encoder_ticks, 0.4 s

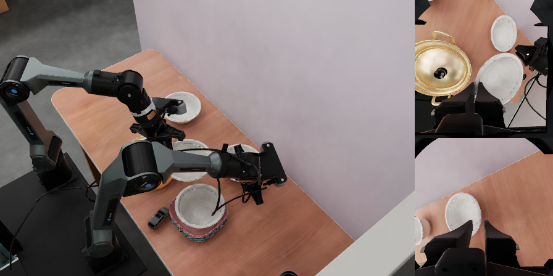R joints -23 113 -80 30 52 -20, 425 -228 84, 34 30 -89, -23 -89 -38, 25. L joints -39 88 -71 -10 61 -60, 261 -71 177, 16 -30 -94, 42 -84 34, 8. Camera -38 -667 1086, 36 49 -79, 81 -59 0
1789,3331,1138,2394,2644,1823,25,1602,3046,1245,1932,2738,1362,8

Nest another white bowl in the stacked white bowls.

1789,3331,1138,2394,2644,1823,26,1519,3131,1197,1925,2705,1368,6
